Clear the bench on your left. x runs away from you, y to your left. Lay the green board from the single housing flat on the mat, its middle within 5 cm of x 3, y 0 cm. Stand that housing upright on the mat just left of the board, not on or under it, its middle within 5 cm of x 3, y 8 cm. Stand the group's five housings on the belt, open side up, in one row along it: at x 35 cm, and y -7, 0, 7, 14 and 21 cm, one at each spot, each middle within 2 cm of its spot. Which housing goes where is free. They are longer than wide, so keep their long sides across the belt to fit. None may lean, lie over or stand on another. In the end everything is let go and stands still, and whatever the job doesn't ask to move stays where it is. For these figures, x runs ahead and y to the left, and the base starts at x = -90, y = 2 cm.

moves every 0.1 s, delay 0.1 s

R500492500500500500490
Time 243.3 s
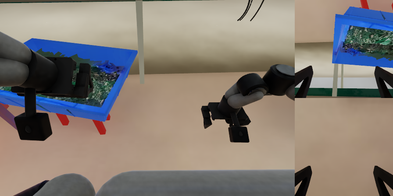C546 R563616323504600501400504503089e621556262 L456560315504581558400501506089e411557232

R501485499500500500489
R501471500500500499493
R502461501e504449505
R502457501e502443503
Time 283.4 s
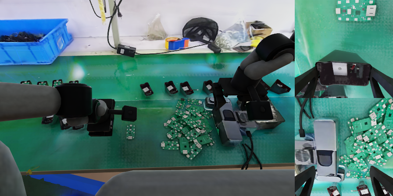C546 R562591322504600500400504503078e619529261 L464614325499595531501531405071e416517261

L499517501
L501510499
L499504500
L499501501501500500515
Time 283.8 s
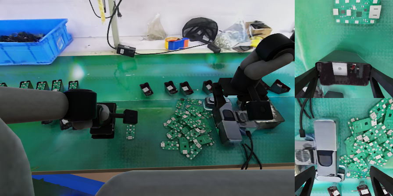C546 R562591322504600500400504503078e619529261 L464618325499595531501531405071e416519263

L498500501501500500515
L499500500500500500513
Le503495502
Le503496502
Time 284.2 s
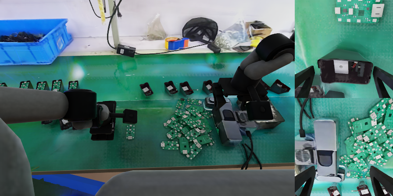C546 R562591322504600500400504503078e619529261 L463618325498595531502531405084e416519263

hold
L502499500
hold
hold
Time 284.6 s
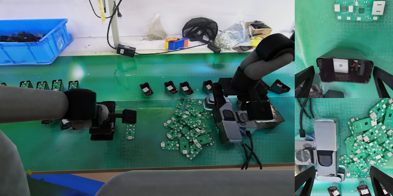C546 R562591322504600500400504503078e619529261 L463618325499595531502531405084e417518264

hold
hold
hold
hold
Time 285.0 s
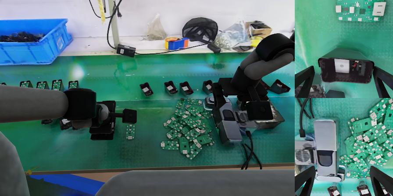C546 R562591322504600500400504503078e619529261 L463618325499595532501532405084e417517263

hold
L500491496
L500481494
L488470494500496500500
L472466494500492501500
L451477502500488501500
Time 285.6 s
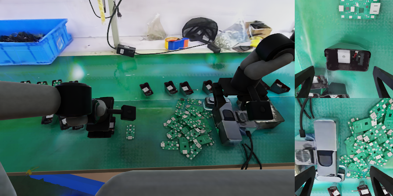C546 R562591322504600500400504503078e619529261 L459608324497595532505532406084e416513256

L440489508500486500500
L437499510499484500500
L444500511499485500500
L467509507499492499500
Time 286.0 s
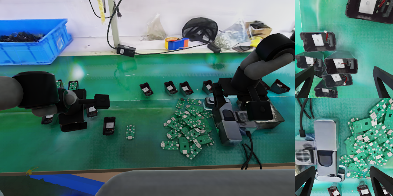C546 R562591322504600500400504503078e619529261 L435606329491595531523533408084e415510248

L482515505499497500500
L494511501
L498502502
L501498502
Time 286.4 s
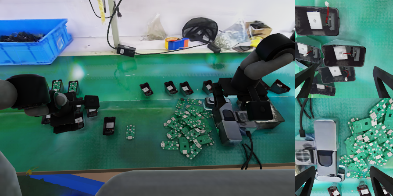C546 R562591322504600500400504503078e619529261 L432611328490595529526531408084e415511249

L501497502
L501498502
L500498502
L500498502
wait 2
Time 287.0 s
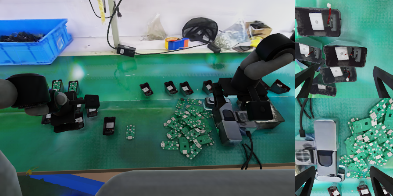C546 R562591322504600500400504503078e619529261 L432610329490595530526532409084e415511249

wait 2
L501505501
L501511503500499499500
L500516504
L499517503
